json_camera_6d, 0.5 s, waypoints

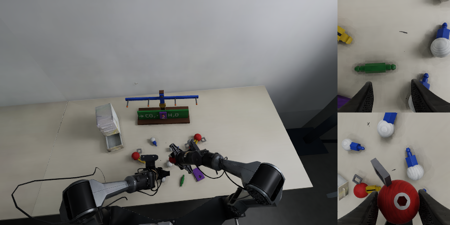R 27 234 903, -47 25 84, 57 82 8, 45. L -73 302 913, 5 19 98, 100 -6 -4, 43. Camera 983, -3 -56 -83
{"right": {"position": [0.027, 0.234, 0.903], "rotation": [0.675, -0.514, 0.530, 0.565, 0.821, 0.076], "gripper": 0.045}, "left": {"position": [-0.073, 0.302, 0.913], "rotation": [-0.050, -0.981, 0.190, 0.998, -0.058, -0.036], "gripper": 0.043}}

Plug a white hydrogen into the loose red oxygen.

{"right": {"position": [0.026, 0.234, 0.904], "rotation": [0.675, -0.514, 0.530, 0.566, 0.821, 0.076], "gripper": 0.000}, "left": {"position": [-0.044, 0.339, 0.886], "rotation": [0.310, -0.946, 0.091, 0.927, 0.280, -0.248], "gripper": 0.044}}
